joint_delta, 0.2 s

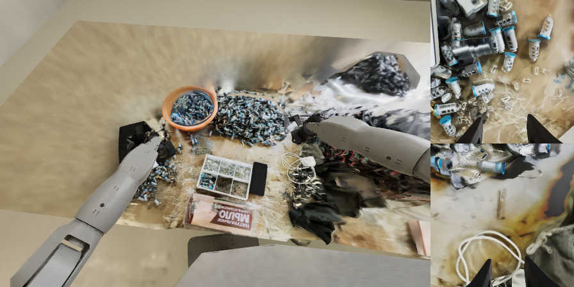R joints -45 -57 79 76 -80 -48 -12, 570 -415 134, 19 -4 -98, 27 -96 9, 27. L joints 16 37 -39 -85 107 29 -59, 557 246 123, 25 -3 -97, 45 -88 14, 36. Torso joints -103. Base. Head -6 62. Camera 166 52 931, 47 -5 -88, -11 -99 0

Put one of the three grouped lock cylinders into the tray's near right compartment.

R492539508433504486535499 L555463457581494507501499 B500500500
